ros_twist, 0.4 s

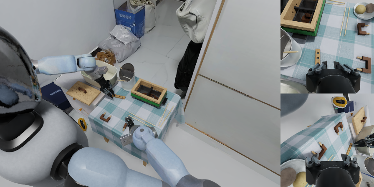R 357 -66 89, 38 57 -73, 40 61 68, 74. L 496 153 65, 9 -41 -91, -97 -22 1, 23. Camera -26 -387 1001, 53 33 -78, 52 -86 0

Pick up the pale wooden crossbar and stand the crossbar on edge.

right_twist: {linear: {x: -0.013, y: -0.003, z: 0.015}, angular: {x: 0.29, y: 0.13, z: -0.16}}
right_gripper: {position: 0.075}
left_twist: {linear: {x: 0.053, y: 0.011, z: 0.006}, angular: {x: 0.10, y: 0.02, z: 0.07}}
left_gripper: {position: 0.024}
